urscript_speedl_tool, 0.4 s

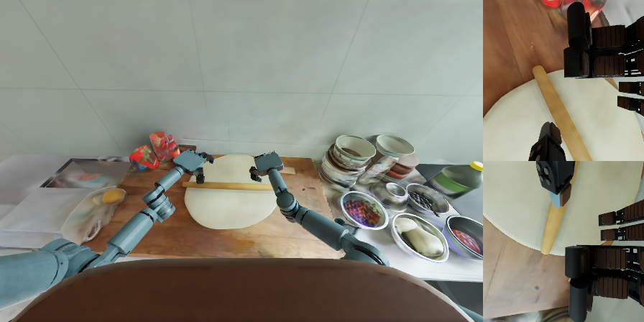R 102 621 532, 13 99 -4, -25 -1 -97, 69, tips -74 -66 114, -89 -143 119, -68 -160 116, -14 -82 62, 5 -92 53. L -200 626 540, -12 99 -1, 7 2 100, 118, tips -77 56 118, -105 187 105, -81 200 101, -12 82 61, 8 91 53. Base. Camera 717, 0 71 71, 100 0 0

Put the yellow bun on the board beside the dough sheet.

speedl(in_tool([-0.007, 0.004, -0.002, -0.01, -0.01, -0.01]), a=5) # right
rq_move(129) # right
set_thumb([0.000, 0.000, 0.000]) # right
set_index([0.000, 0.000, 0.000]) # right
set_middle([0.000, 0.000, 0.000]) # right
set_ring([0.000, 0.000, 0.000]) # right
set_little([0.000, 0.000, 0.000]) # right
speedl(in_tool([0.000, 0.000, 0.000, 0.00, 0.00, 0.00]), a=5) # left
rq_move(46) # left
set_thumb([0.000, 0.000, 0.000]) # left
set_index([0.000, 0.000, 0.000]) # left
set_middle([0.000, 0.000, 0.000]) # left
set_ring([0.000, 0.000, 0.000]) # left
set_little([0.000, 0.000, 0.000]) # left
set_base([0.000, 0.000, 0.000])
